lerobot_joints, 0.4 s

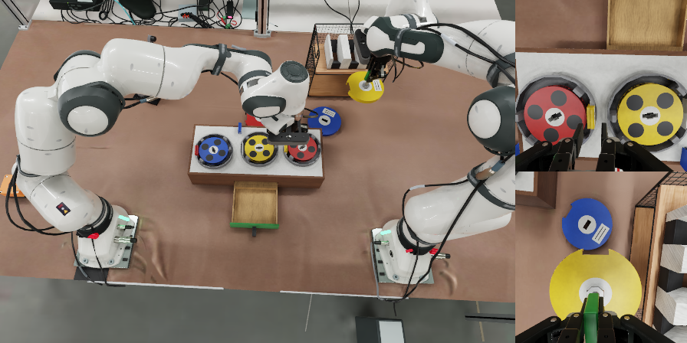R joints 5 3 8 -121 0 124 -85, 530 -393 233, 0 0 -100, 99 15 0, 14. L joints -40 31 -32 -95 21 121 99, 284 -95 181, 2 -1 -100, -4 100 -2, 26. Camera -248 -16 1116, 40 1 -92, 5 -100 1
{"right_j1.pos": 4.9, "right_j2.pos": 3.0, "right_j3.pos": 7.7, "right_j4.pos": -120.7, "right_j5.pos": 0.3, "right_j6.pos": 123.7, "right_j7.pos": -84.6, "right_grip.pos": 15, "left_j1.pos": -39.7, "left_j2.pos": 30.9, "left_j3.pos": -32.0, "left_j4.pos": -94.8, "left_j5.pos": 20.7, "left_j6.pos": 121.3, "left_j7.pos": 99.2, "left_grip.pos": 29}

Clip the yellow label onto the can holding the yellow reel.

{"right_j1.pos": 4.9, "right_j2.pos": 3.0, "right_j3.pos": 7.7, "right_j4.pos": -120.7, "right_j5.pos": 0.3, "right_j6.pos": 123.7, "right_j7.pos": -84.6, "right_grip.pos": 0, "left_j1.pos": -40.5, "left_j2.pos": 34.4, "left_j3.pos": -31.5, "left_j4.pos": -92.7, "left_j5.pos": 21.3, "left_j6.pos": 121.1, "left_j7.pos": 99.2, "left_grip.pos": 29}
